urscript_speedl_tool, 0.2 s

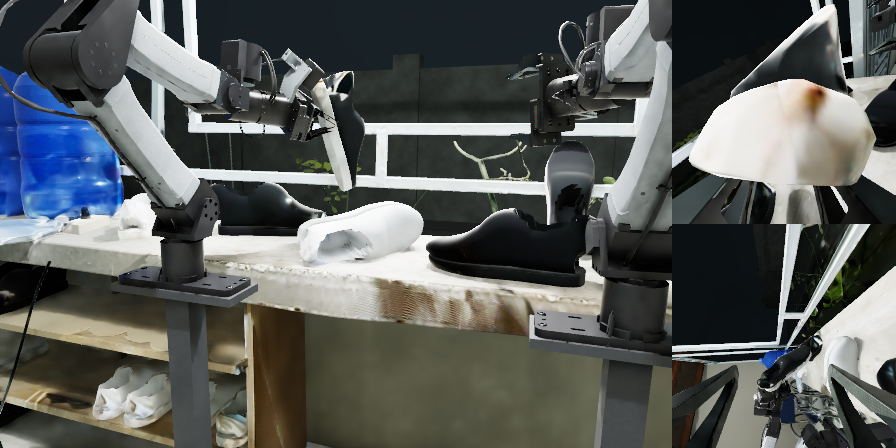R 304 -36 883, -41 11 90, 7 99 -9, 95. L -18 -20 990, 85 13 52, 43 42 -80, 53. Camera 241, 0 18 98, 100 0 0

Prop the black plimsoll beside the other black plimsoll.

speedl(in_tool([0.002, 0.004, 0.005, -0.01, -0.01, -0.01]), a=5) # right
rq_move(9) # right
speedl(in_tool([0.091, 0.081, 0.111, -0.18, 0.50, 1.04]), a=5) # left
rq_move(225) # left
